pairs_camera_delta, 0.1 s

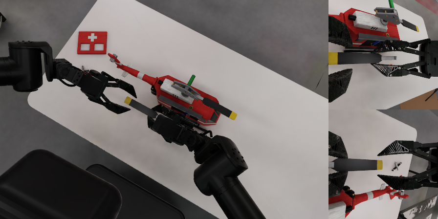R -38 15 1049, -57 -33 76, 47 -88 -3, 24. L -107 -21 1039, 73 37 57, -47 88 3, 41. Camera 1179, 0 -26 -97

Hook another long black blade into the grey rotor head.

R: position x=+0 y=+0 z=+0 rotation rx=+0.0 ry=+0.1 rz=-0.1 grip=-24 | L: position x=+3 y=+2 z=+1 rotation rx=+0.0 ry=+0.1 rz=+0.0 grip=-1
